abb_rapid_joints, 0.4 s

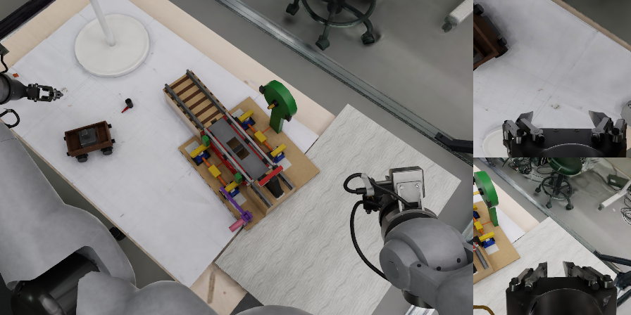R joints 76 69 -114 125 133 -7 28, 469 -5 246, 55 29 -78, 67 -71 21, 24. L joints 93 26 32 -81 36 9 -30, 210 772 65, 43 21 -88, -50 87 -4, 87. Camera 91 35 1016, 29 24 -93, 64 -77 0
T_ROB_R: MoveAbsJ [76.5,69.2,-113.8,125.2,132.9,-7.0,27.8], vmax, fine, tool0;
T_ROB_R: g_MoveTo 24.4;
T_ROB_L: MoveAbsJ [92.6,26.3,31.9,-81.0,36.2,8.9,-30.3], vmax, fine, tool0;
T_ROB_L: g_MoveTo 87.4;

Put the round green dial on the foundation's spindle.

T_ROB_R: g_MoveTo 24.7;
T_ROB_L: MoveAbsJ [86.1,19.0,42.3,-78.3,22.4,16.6,-37.4], vmax, fine, tool0;
T_ROB_L: g_MoveTo 87.8;
